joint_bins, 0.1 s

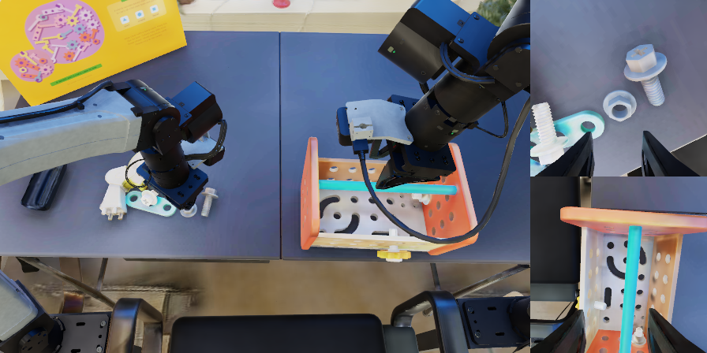R joints 52 93 99 -83 -11 -37, 178 -122 227, -1 29 -96, 100 1 -1, 46. L joints -44 101 70 -59 0 -5, 225 185 57, 0 0 -100, -63 -78 0, 37. Camera -71 52 670, 48 -3 -88, -4 -100 1

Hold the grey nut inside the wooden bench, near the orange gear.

128 128 128 128 128 128 121 128 130 125 133 128 127 93
